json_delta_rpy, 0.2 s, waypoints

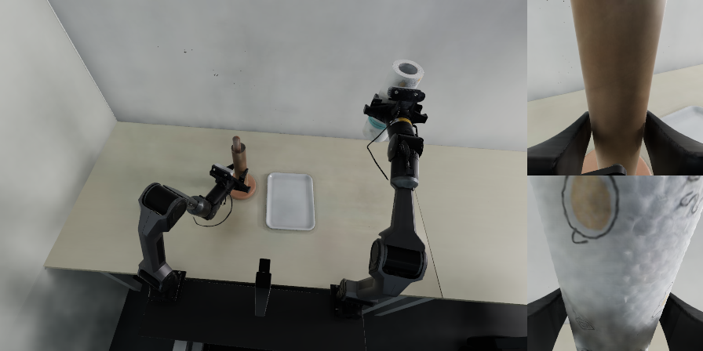R 472 -349 479, 97 -11 -22, -11 -99 0, 80. L 412 103 151, 90 -39 -20, -40 -92 0, 49. Camera -178 -15 1030, 54 2 -84, 8 -100 2

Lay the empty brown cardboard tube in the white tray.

{"right": {"position": {"x": -0.4, "y": 0.0, "z": -0.2}, "rotation": {"roll": 0.0, "pitch": -0.6, "yaw": -0.2}, "grip": 0.39}, "left": {"position": {"x": 1.3, "y": 1.8, "z": 21.8}, "rotation": {"roll": 0.1, "pitch": 0.4, "yaw": -0.6}, "grip": 0.44}}
